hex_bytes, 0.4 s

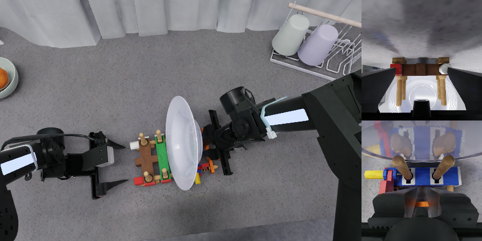R 60 716 205, -55 83 -9, -17 0 98, 15. L -153 723 170, 83 53 15, -17 -1 99, 88. Camera 756, 1 92 38, 100 -1 0

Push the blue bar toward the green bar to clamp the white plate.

806804800800800800D6F809800853806803821000
